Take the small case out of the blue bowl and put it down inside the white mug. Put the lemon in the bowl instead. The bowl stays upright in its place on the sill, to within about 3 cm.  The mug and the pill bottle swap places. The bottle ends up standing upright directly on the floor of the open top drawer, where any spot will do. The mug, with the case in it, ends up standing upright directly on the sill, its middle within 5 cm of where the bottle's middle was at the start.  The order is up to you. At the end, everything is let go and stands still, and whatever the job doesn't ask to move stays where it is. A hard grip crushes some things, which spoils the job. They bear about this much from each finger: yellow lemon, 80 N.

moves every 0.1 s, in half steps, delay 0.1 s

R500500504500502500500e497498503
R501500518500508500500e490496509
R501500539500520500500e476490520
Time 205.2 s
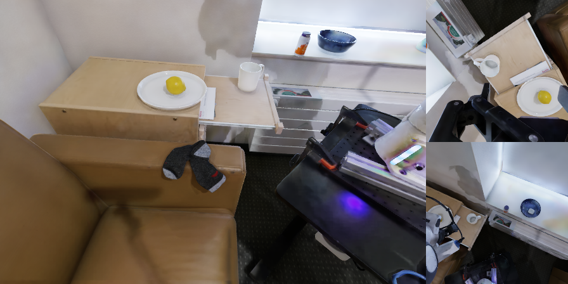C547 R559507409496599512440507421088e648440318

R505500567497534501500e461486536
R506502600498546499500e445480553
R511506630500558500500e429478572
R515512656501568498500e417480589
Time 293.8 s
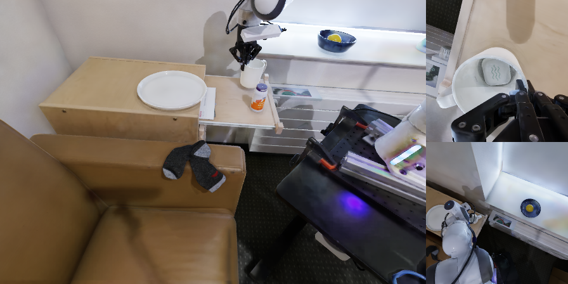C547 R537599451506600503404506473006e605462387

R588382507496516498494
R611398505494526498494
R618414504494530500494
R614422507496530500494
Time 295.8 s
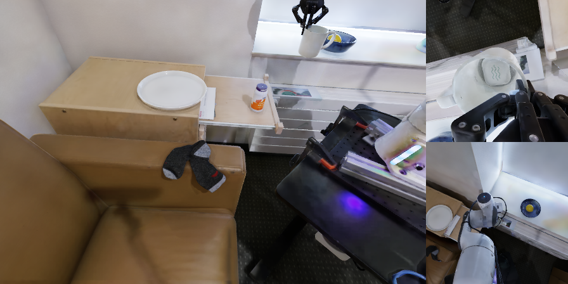C547 R595571468508600499407508536006e624446372

R530446573494530504494
R518458562494522504494
R511466572494522504494
R505472582493526506494
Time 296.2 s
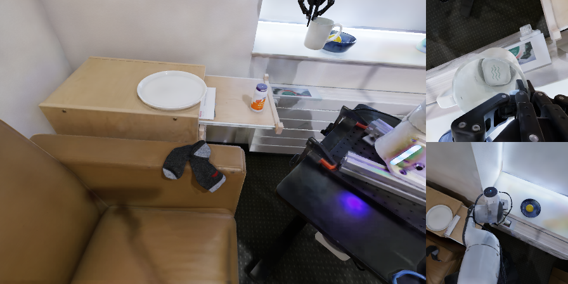C547 R601566477509600499412508547006e625448375

R502472594493530506494
R499476580495522507494
R499480584495522507494
R499484586493526506494
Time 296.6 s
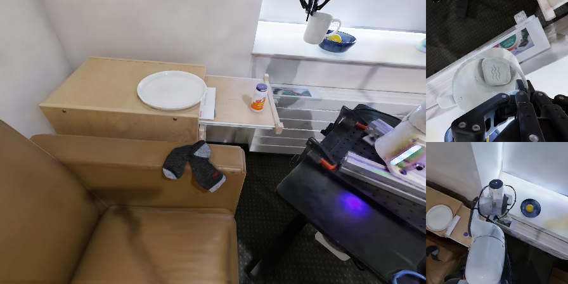C547 R602565488508600498419508558006e625452383

R500482598493530506494
R497484579495522507494
R496496583495522507494
R496506583493522506494
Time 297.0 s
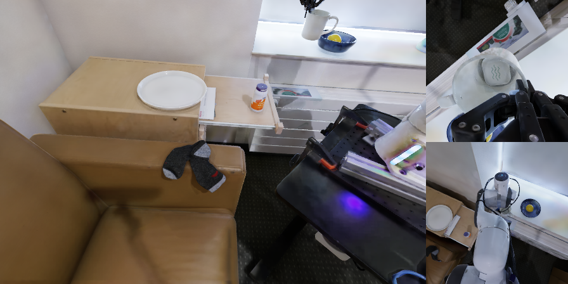C547 R604565499508600497427508568006e625459391

R496512592494524504494
R494506576496518505494
R492526566495514507494
R491542557495510507494
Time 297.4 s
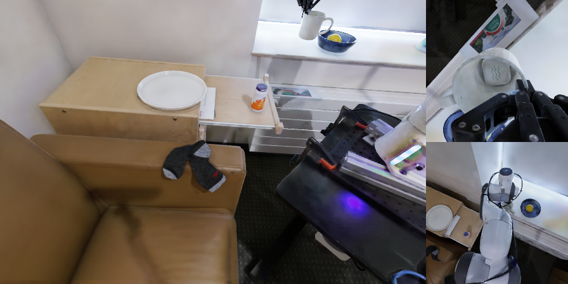C547 R606569510508600496434508575006e624469399

R491550553495508507494
R491538542495506507494
R491534531495504507494
R489528521496502505494
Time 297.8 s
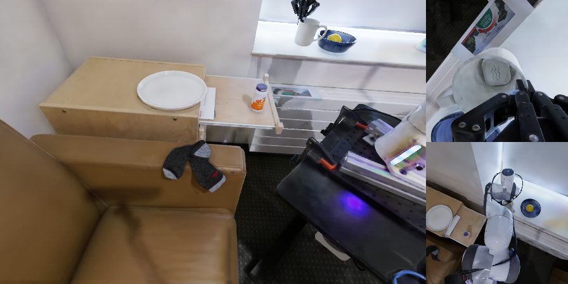C547 R606579515507600495437508577006e623477405

R489522515496502505494
R489516511498500506494
R491510511
R493506512
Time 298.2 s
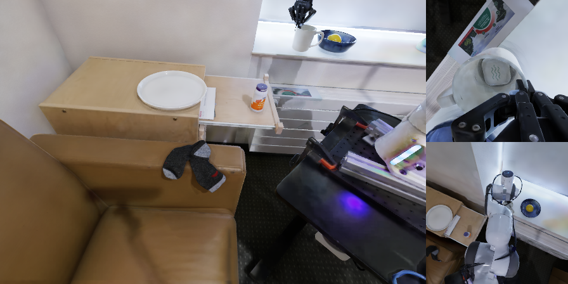C547 R606585515507599493437510577006e623481407

R494502515
R494502515
R494502515
R492502514
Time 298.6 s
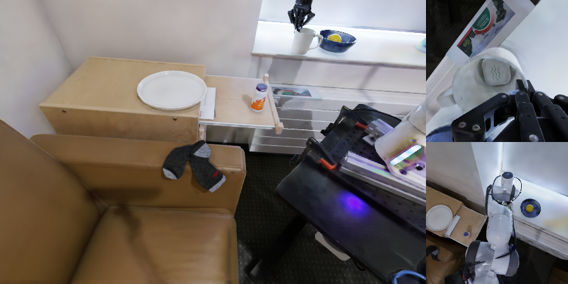C547 R606588515507600493437510577006e623483408

R492498514
R493494512
R493494512
R493494512
R493494512
R493494512
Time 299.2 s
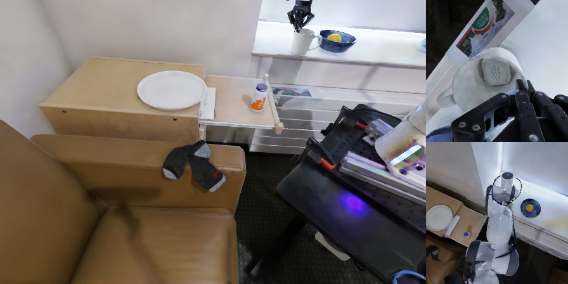C547 R606589516507600493437510577006e623483408

R494494510
R494494508
R496494505
R500494500
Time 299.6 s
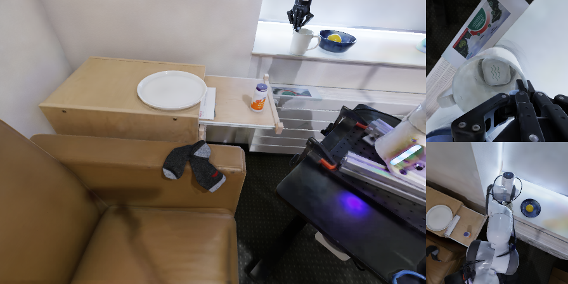C547 R605589517505600494438508578006e623484409

R501494498
R502496494
R502496494
R502498494
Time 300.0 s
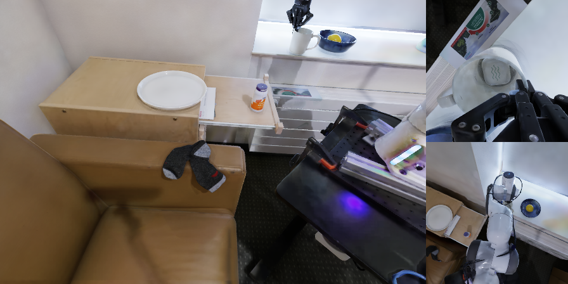C547 R605588518505600494437507577006e622485409

R502498494
R502498494
R502498494
R502496496
R502496496
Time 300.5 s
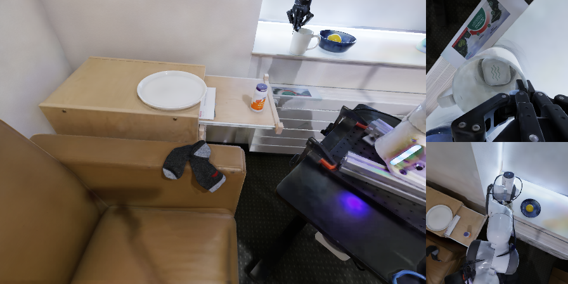C547 R605589517505600494437508577006e622485409

R501496498
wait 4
R501498498500500500540
R501498498500500500540
R501498498500500500540
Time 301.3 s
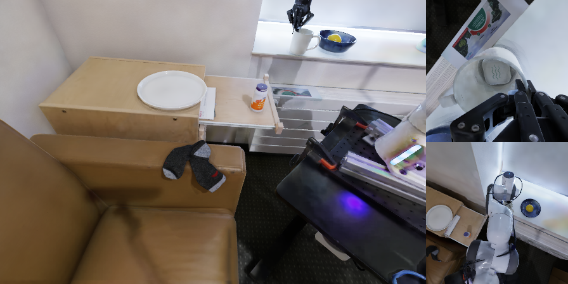C547 R605587518505600494437508577018e623484409

R500504496500500500540
R500512496498500499540
R500514496498500499540
R499514497500500500540
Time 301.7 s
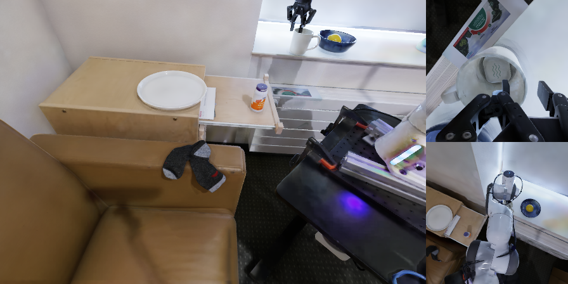C547 R605586517505600493437508577052e623484409

R498512499500500500536
R499510502500500500528
R498508504502500501519
R498506506502500501510
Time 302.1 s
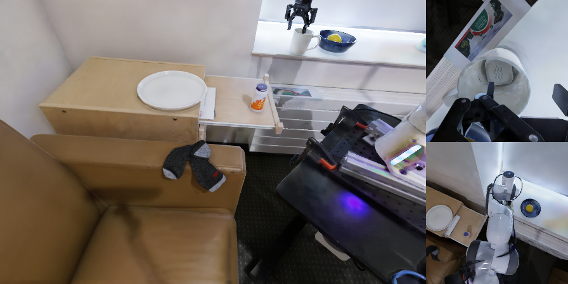C547 R605588516505600493437509577087e623484409

R498502506
R498502506
R499500508
R498500506
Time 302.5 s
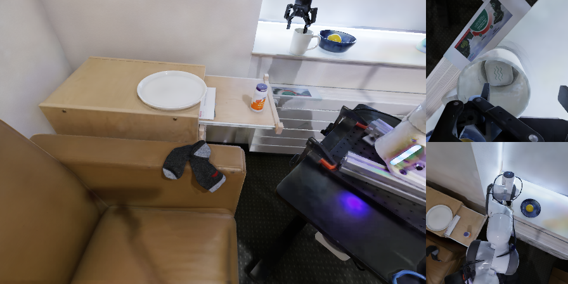C547 R605588517505600493437509577089e623484409

hold
hold
hold
hold
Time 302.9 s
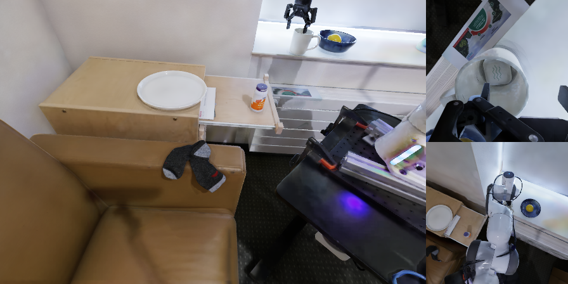C547 R605588517505600494437508577089e623484408

R500452500
R500406500
R501360498
R500330489
R500368485
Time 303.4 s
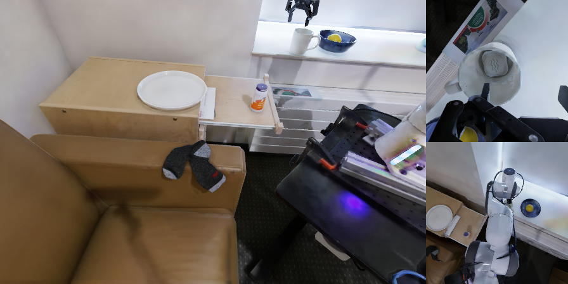C547 R605575519505600496437506578089e623481407

R500418480
R500468480494500500500
R501494481494500500500
R501500483494500500500
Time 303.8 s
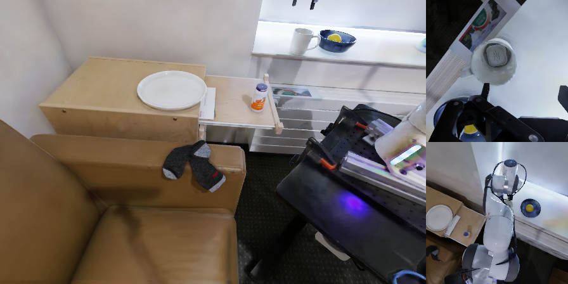C547 R605564519505600496437506578089e623477405

R501500483494500500500
R501498487
R499496491
R500496496
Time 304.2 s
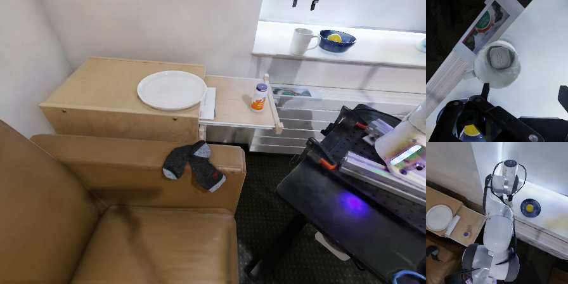C547 R605565517505600494438508578089e623477405

R499496497
R500494500
R500494500
R500494500
R500494500
R500496500
hold
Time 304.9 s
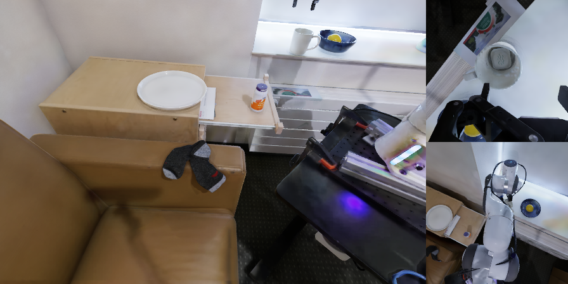C547 R605564517505600494437508578089e623477405

hold
hold
hold
hold
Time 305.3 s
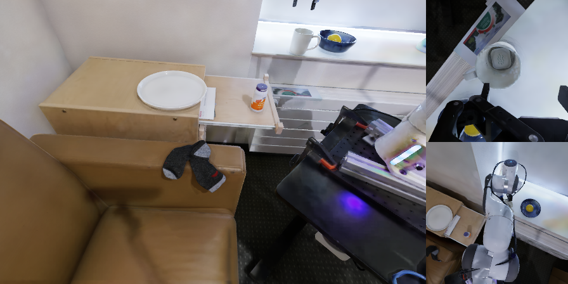C547 R605564517505600494437508578089e623476405

hold
hold
hold
hold
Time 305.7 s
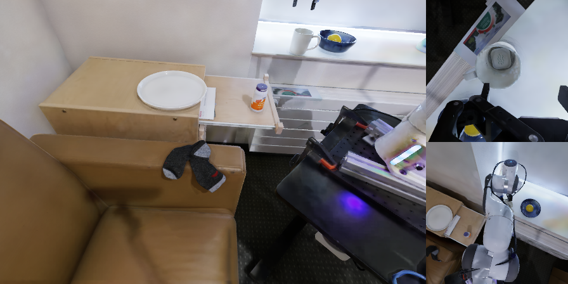C547 R605564517505600494437508578089e623476405

hold
hold
hold
hold
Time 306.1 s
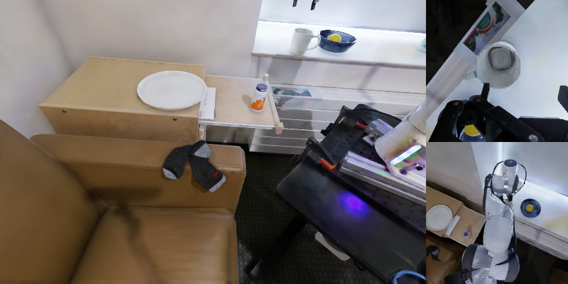C547 R605564517505600494437508578089e623476405

done
